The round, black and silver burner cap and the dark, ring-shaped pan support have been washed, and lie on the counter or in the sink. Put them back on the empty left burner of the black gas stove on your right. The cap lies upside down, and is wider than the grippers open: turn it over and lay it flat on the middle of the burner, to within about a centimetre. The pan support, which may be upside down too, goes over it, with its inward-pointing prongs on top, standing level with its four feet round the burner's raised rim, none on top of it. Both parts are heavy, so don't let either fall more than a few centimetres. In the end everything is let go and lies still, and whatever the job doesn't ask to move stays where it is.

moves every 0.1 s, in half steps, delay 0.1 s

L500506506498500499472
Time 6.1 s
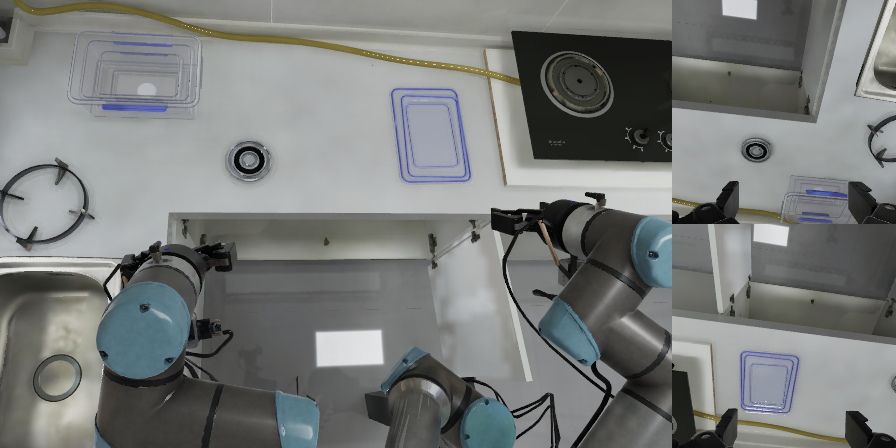C570 R607685322493588548401501483088 L470682298493587549401501484088

L501512515498498499472
L503532541494496498472
L503550565491494497490
L505578599485492493483
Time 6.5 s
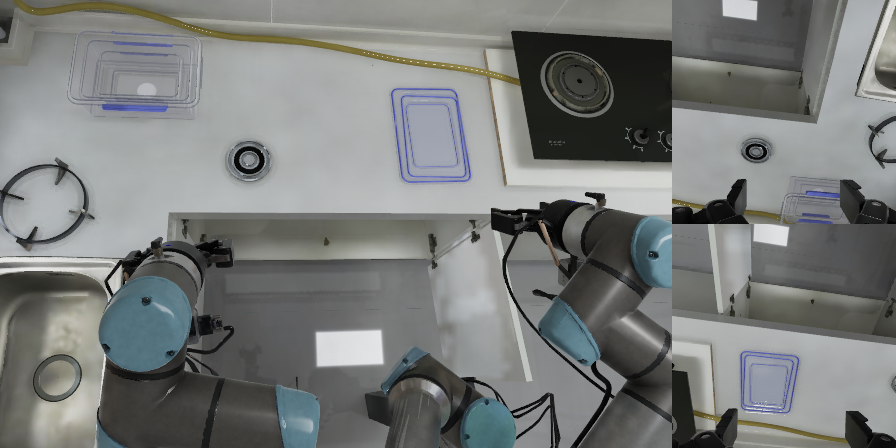C570 R607685322493588548401501483088 L470683300493587548401502483069

L506598625482490492500
L507618648478486490500
L508630663476484490500
L509638672474484489500
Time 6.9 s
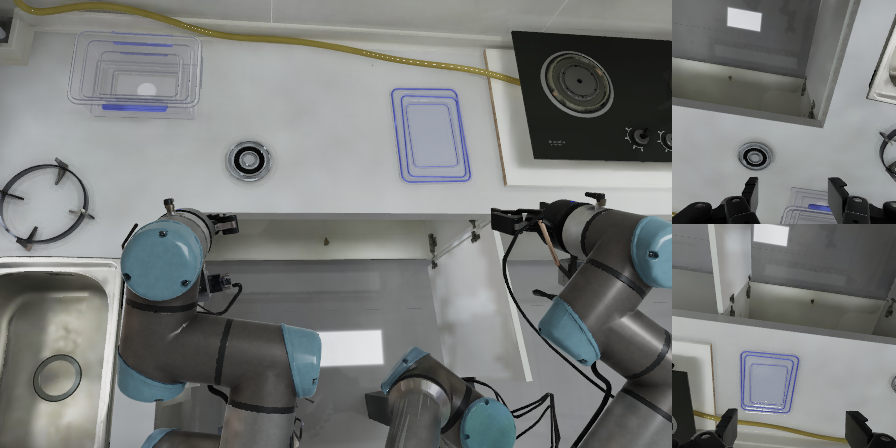C570 R607685322493588548401501483088 L471694314494591541402503479060

L510642677474484489500
L509646678472484490500
L509648678472482490500
L509650678472482490500
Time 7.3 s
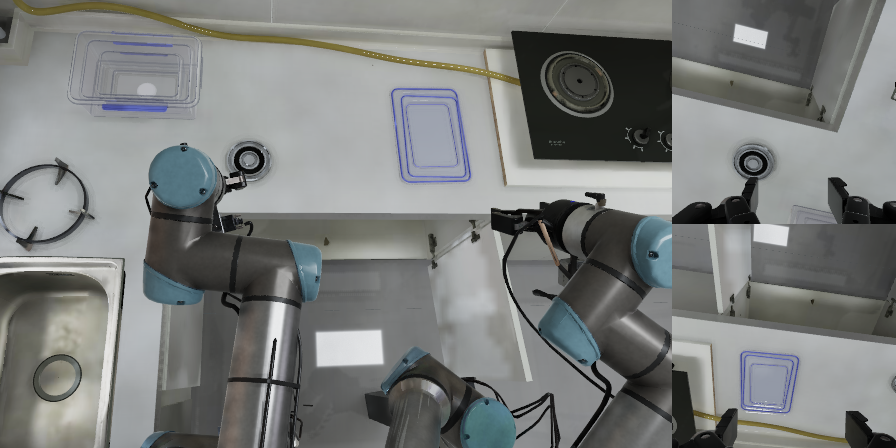C570 R607685322493588548401501483088 L472711335496595530404504472060

L510652677473482491500
L508654676473482493500
L509654674473482493500
L509656672473482493500
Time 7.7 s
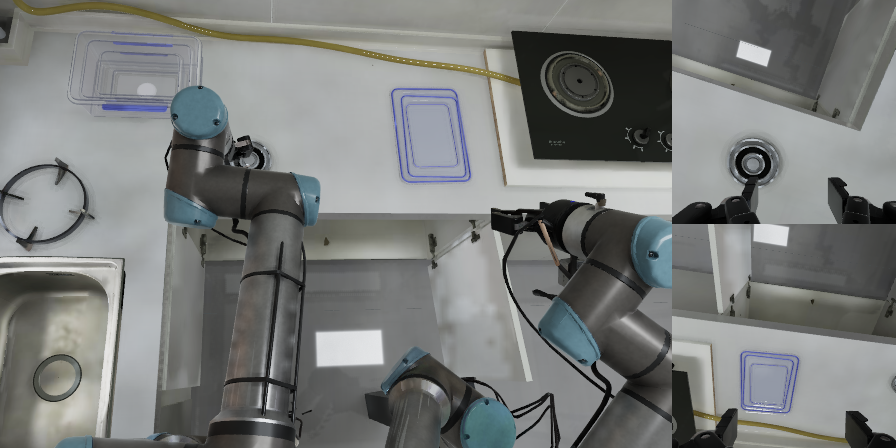C570 R607685322493588548401501483088 L473729356497598519407504464060

L508658670473482493500
L509662666474484495500
L509664661476486496500
L507660648482488496500
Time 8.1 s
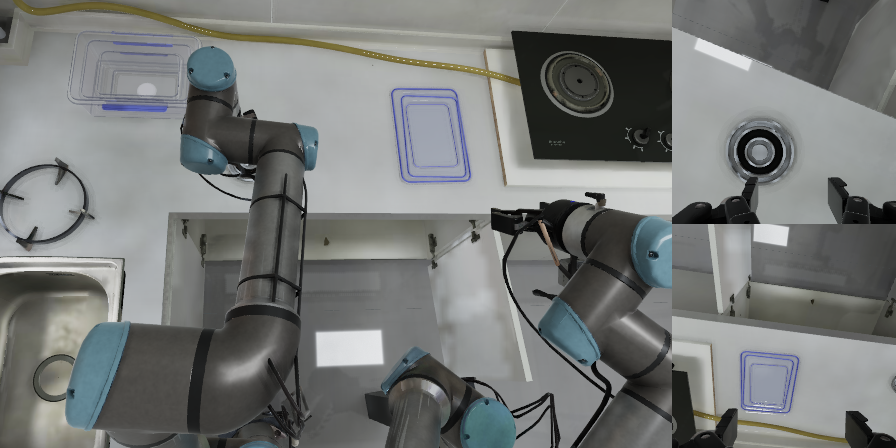C570 R607685322493588548401501483088 L474747377499600507410502457060

L507656635486490497500
L505640609492494499500
L504624588494496498500
L503596560
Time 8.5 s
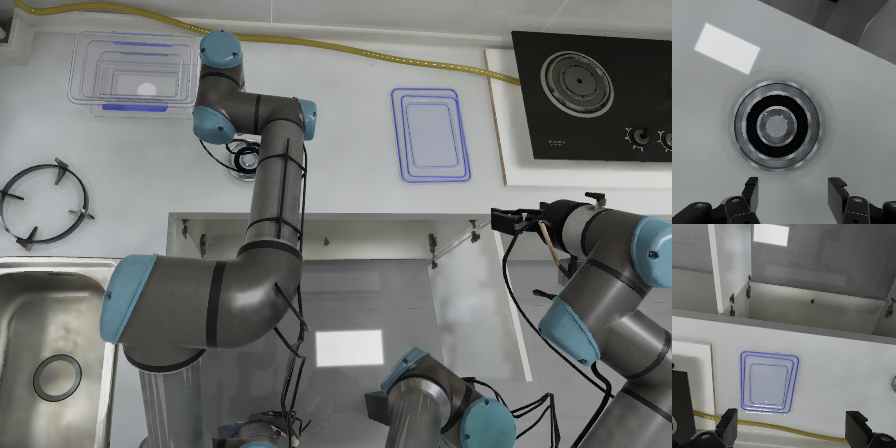C570 R607685322493588548401501483088 L475766393500600501411500453060

L501572540
L500546525
L499526515
L499514508
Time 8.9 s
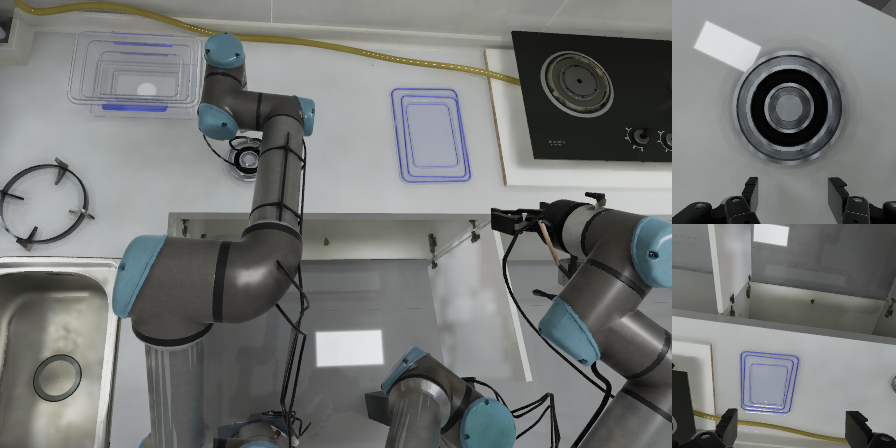C570 R607685322493588548401501483088 L476775399500600500412500453060

L501506504
L499504502
L499502502
hold
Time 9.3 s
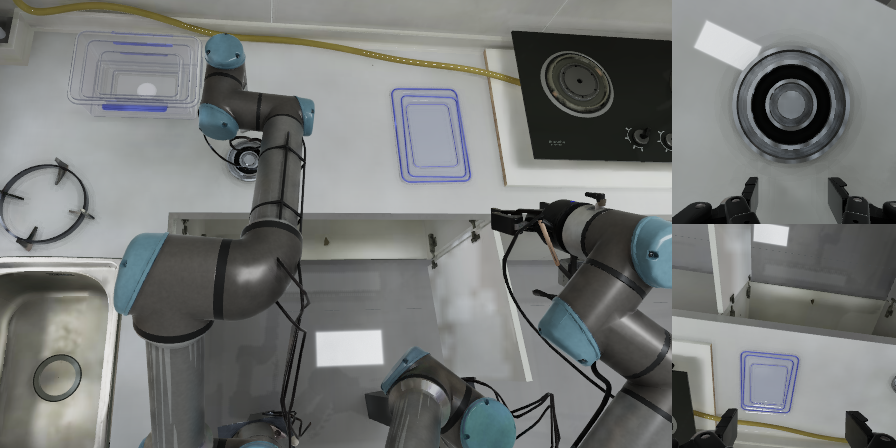C570 R607685322493588548401501483088 L476776400500600500412500453060

hold
hold
R493506502501502503465 L500504500
R487514502501504503465 L500512500
R464538507503510510465 L501524498
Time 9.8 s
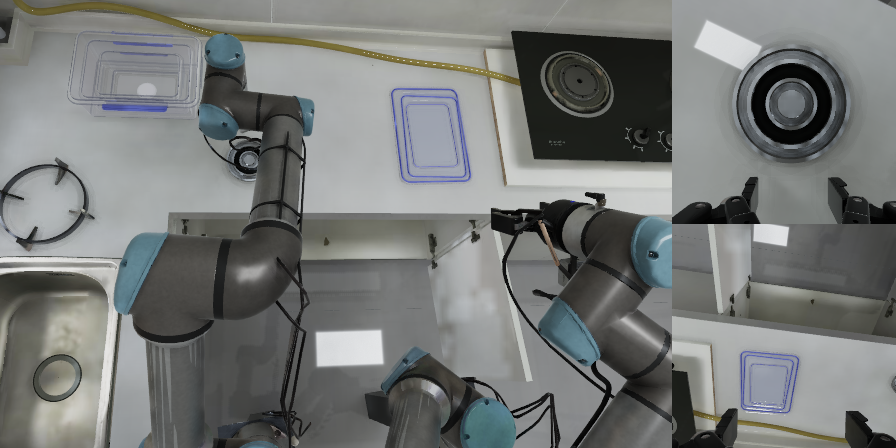C570 R607685322492588548401500484088 L476777400500600500412500453060

R443558512505514516490 L501538498
R411590519508522526472 L502548494
R384616524512530534487 L505554491
R364636528512534540500 L508548484
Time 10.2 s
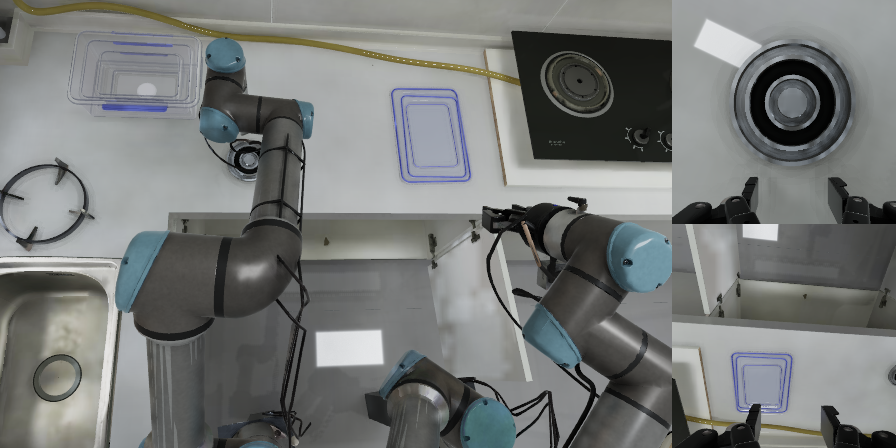C570 R601691323490586550401495489053 L476780400500600500412500453060

R349650529512538544500 L511542479
R340660528514538547500 L521530463
R337664527512538551500 L527520450
R335666526512538553500 L537508434
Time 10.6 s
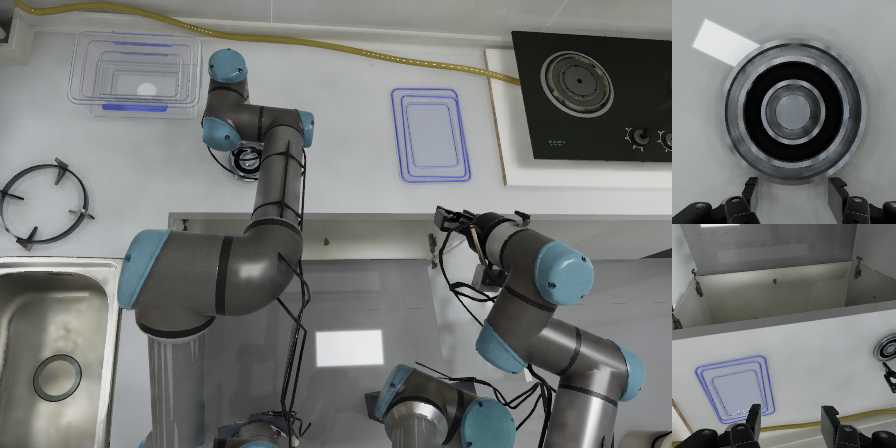C570 R584709328484581557403478504053 L477786398500600500412500453060

R333668526509538554500 L543500424
R333668526509536554500 L548498413
R332668523507536555500 L550496407
R334666522507534555500 L551496405
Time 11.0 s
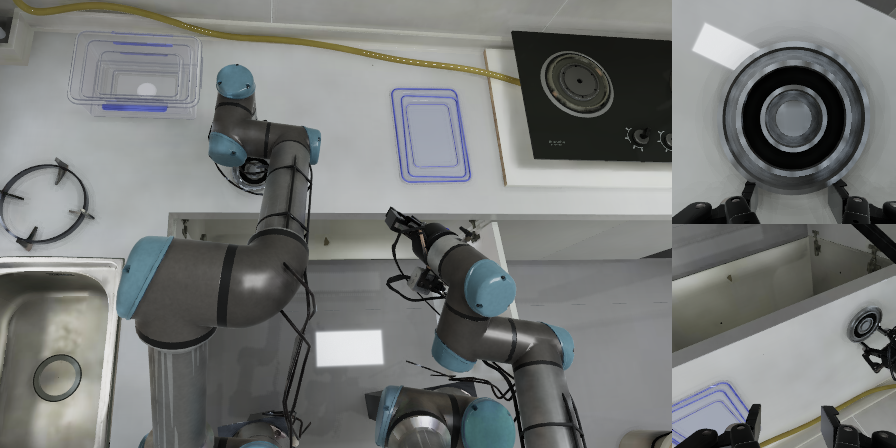C570 R564729332476574564411457517053 L482787389500600500412500453060

R334664522506532557500 L551496405
R342656518505530554500 L547496412
R350650519504528552500 L545496418
R368632515503524547500 L536496432
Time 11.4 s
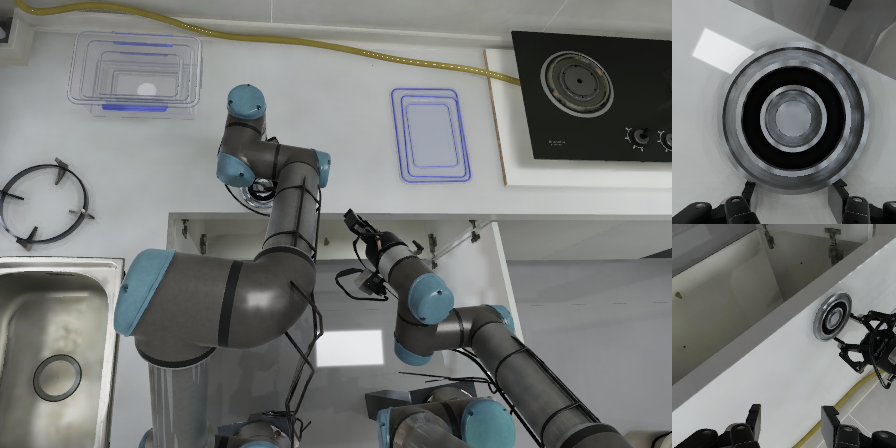C570 R545748336469565569427438527053 L487787378500600500412500453060

R388616513501520540500 L530496443
R416586510502514530500 L522496459
R439562507501510522500 L517496470
R463540504500506513500 L511496480
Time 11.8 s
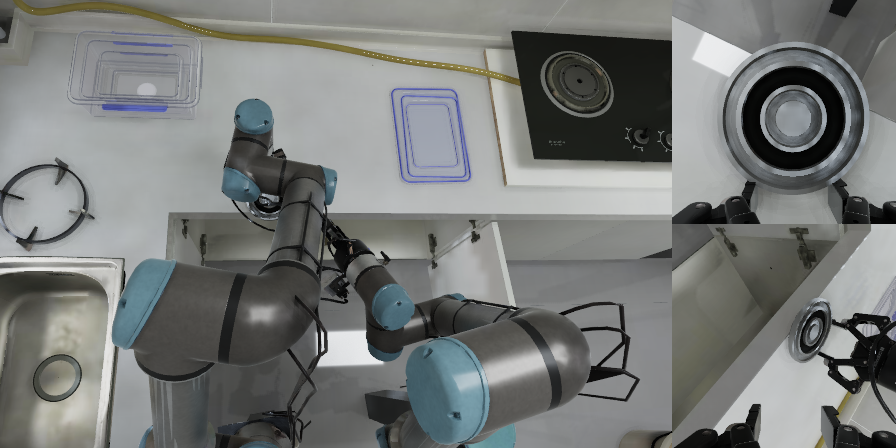C570 R531762338465559573441426532053 L491787371500600500412500453060

R478522501499504508500 L506496487
R489512501 L504496493
R494506500 L501496496
R497502501 L501498498
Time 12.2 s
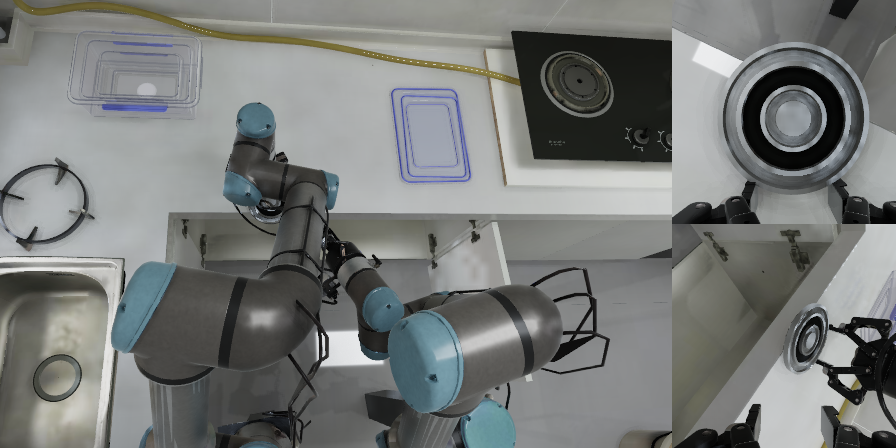C570 R527766338464558573445423533053 L492787369500600500412500453060

hold
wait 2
L500490500
L499484502
L492464504501498503475
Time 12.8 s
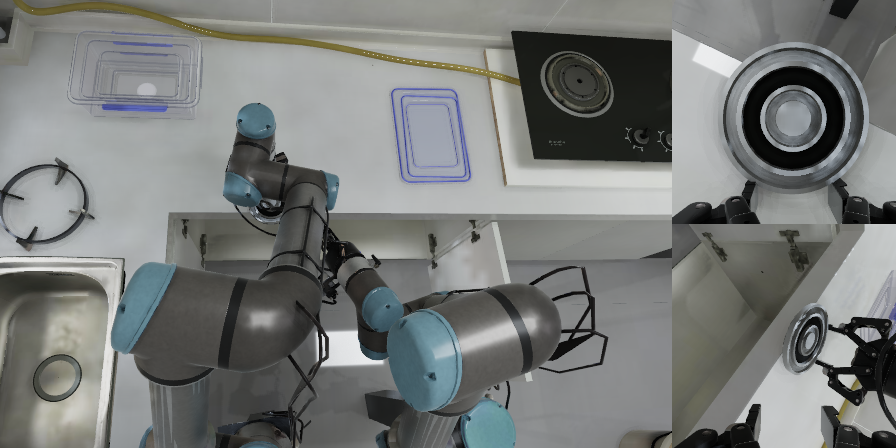C570 R527766338464558573446423534053 L492786369500600500412500453060

L485446506501498503475
R494506498503502503500 L460426506505498504475
R488510498508506507500 L434412503507498504490
R467522493519514519500 L393408498511498506486
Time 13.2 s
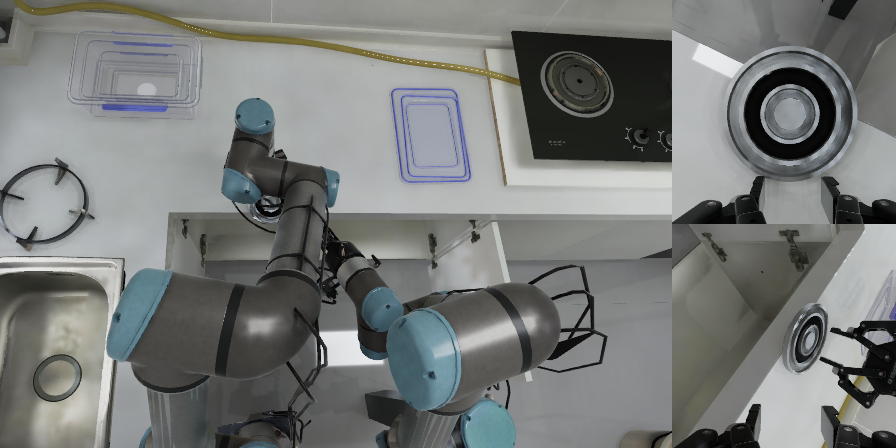C570 R527766338464557574446423533053 L490781369500600500412500452042

R448536491530522531500 L359408492514498509500
R421554490543532548500 L326414485518496510500
R401570488554538565500 L304422480519496513500
R393580491560538571500 L288432477519496513500
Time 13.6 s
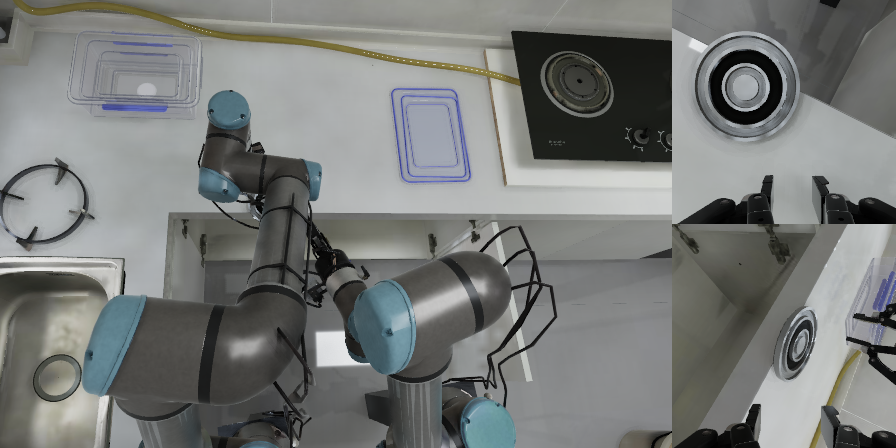C570 R521770339465544582458414528053 L475770369497600506413500451035

R394586494561536576500 L280438476519496513500
R412578504552528564500 L274446474519496513500
R429566516542522552500 L271452473519496513500
R448548529526514534500 L269462472521494513500
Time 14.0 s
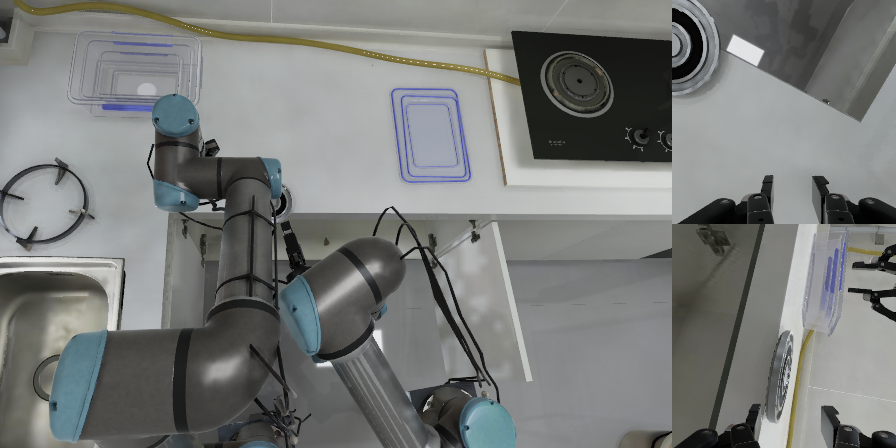C570 R508779339470513594487401509053 L449763366492599514414500450035

R463532540516508522500 L269466472521494511500
R474518546509504511500 L268476474521496511500
R480510546504502506500 L270486475520496511500
R487504540 L283504475516496510500
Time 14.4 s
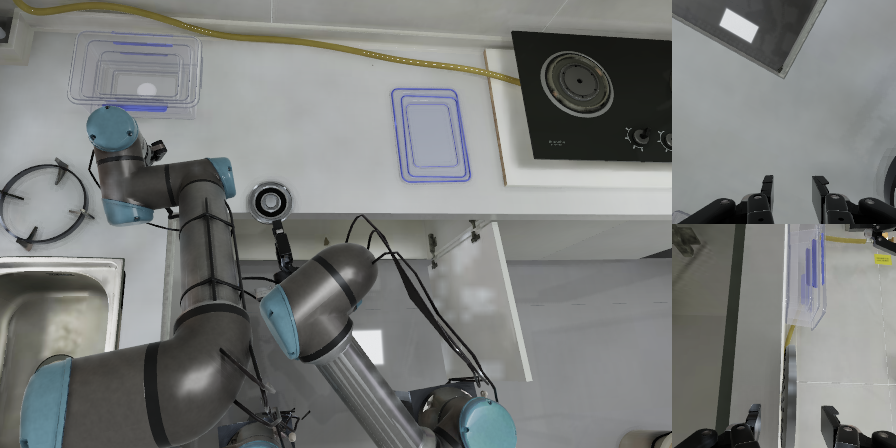C570 R503784344473501596499400501053 L422758363486597522415500448035

R492502531 L295518477514496509500
R495502521 L329534480510498508500
R498502512 L360544484507498504500
R500502506 L400544489
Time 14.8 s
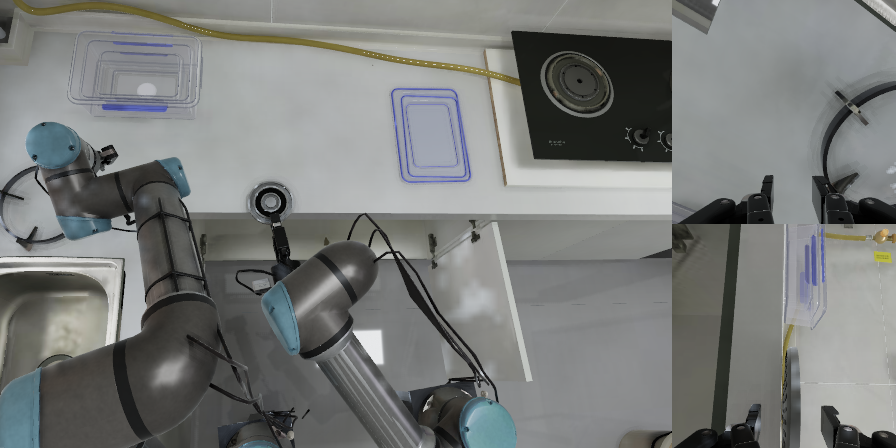C570 R501784348474500596500400500053 L397760361483594528415500447035

R499502504 L433540492
L460530495
L477520499
L487512500
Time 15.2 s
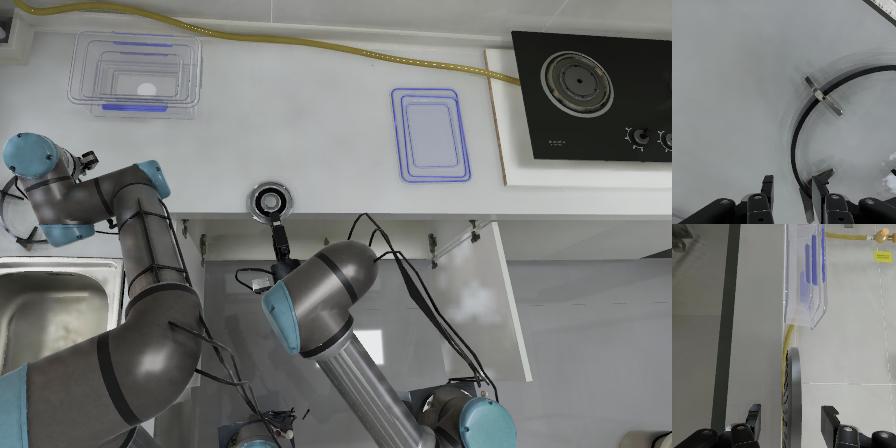C570 R501784348474500596500400500053 L388764359482594529416500446035

L494506500
L496504501
hold
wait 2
R502498501500500500460 L499508502
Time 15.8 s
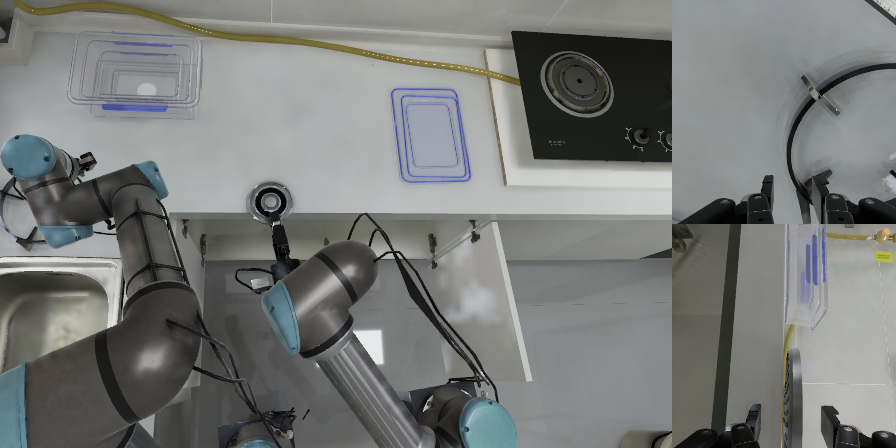C570 R501784348474500596500400500053 L387765359482594529416500446035

R502498501500500500460 L499514502
R502498501500500500460 L501528503
R500498500 L501542503
R500498500500500500460 L502558501
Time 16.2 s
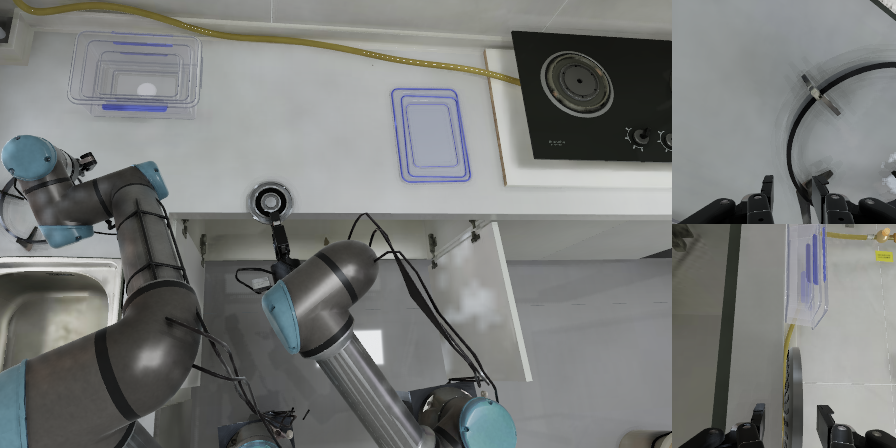C570 R501784348474500596500400500039 L387766360482594529416500446035

R500498500500500500468 L504572499
R500498500500500500482 L504576499
R500498500500500500485 L504576499
R500490500500500500485 L503568499
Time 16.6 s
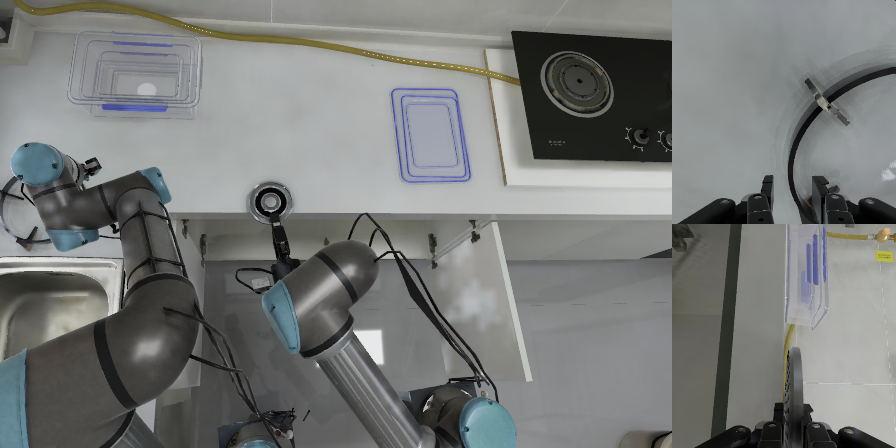C570 R501784348474500596500400500015 L387774360482594529416500446035

R500482500500500500485 L503558499
R499464504 L501544498
R497450508 L501532498
R496438511 L501522498
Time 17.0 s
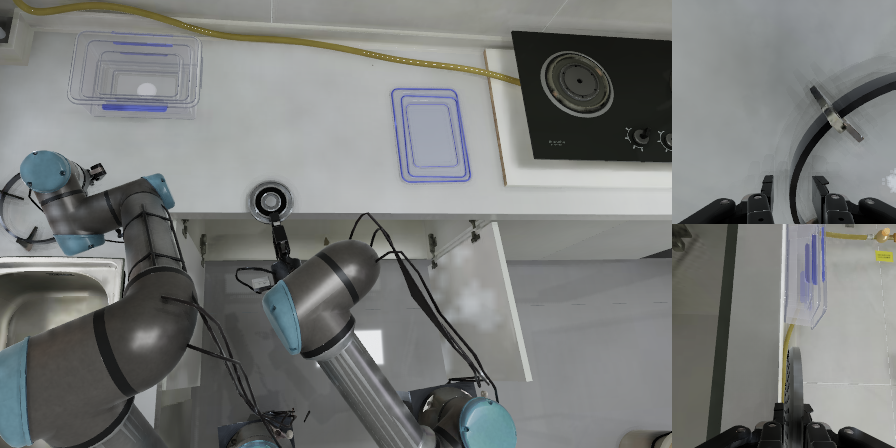C570 R501782348474501596500400500015 L387781360482594529416500446035

R495432515 L501514498
R495440515 L501508498
R495448515 L503506499
R496464511 L503504499
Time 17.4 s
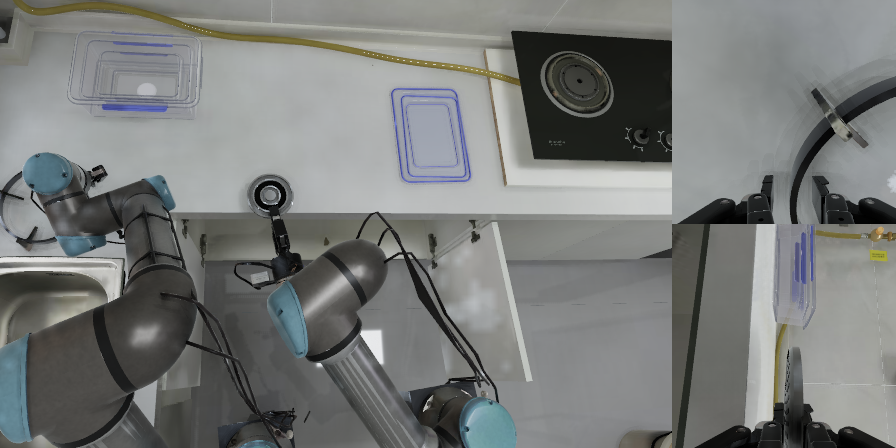C570 R501775350474501596500400500015 L387783360482594529416500446035

R497478508
R499488504
R499492502
R499496502
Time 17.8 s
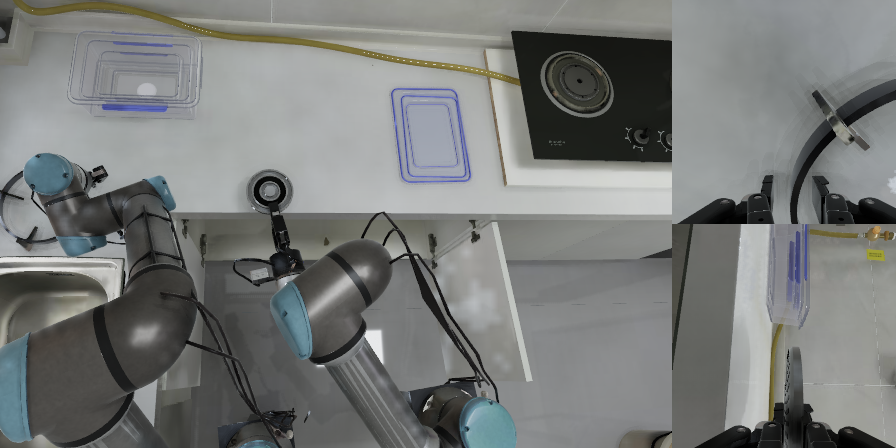C570 R500772351474501596500400501015 L387783360482594529416500446035

hold
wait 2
R504488501 L498498499500500500465
R509480503 L498498499500500500465
R532458511501502490490 L498498499500500500465
